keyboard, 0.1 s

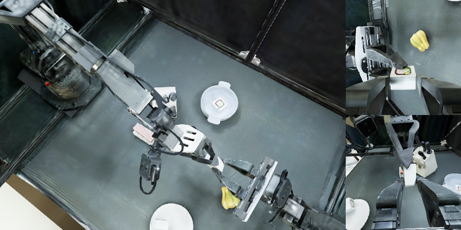R 108 544 69, -82 9 56, 57 1 82, 20. L 83 528 80, 65 62 -45, -51 79 34, 36. Camera 706, 0 94 35, 100 0 0

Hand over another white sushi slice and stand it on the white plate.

R> x12 L> x11
